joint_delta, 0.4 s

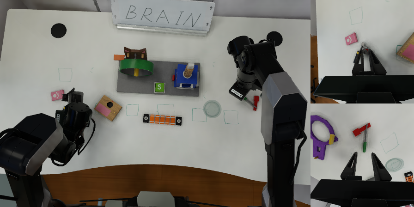R joints 12 144 -121 71 -11 141, 401 -278 47, -15 -21 -97, -79 61 -1, 44. L joints -18 121 -19 -51 30 -3, 329 303 24, 60 30 -74, 2 -93 -36, 19. Camera 195 14 951, 17 1 -99, 3 -100 0

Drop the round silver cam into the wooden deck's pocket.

R500500500500500500501 L489432484574506489481
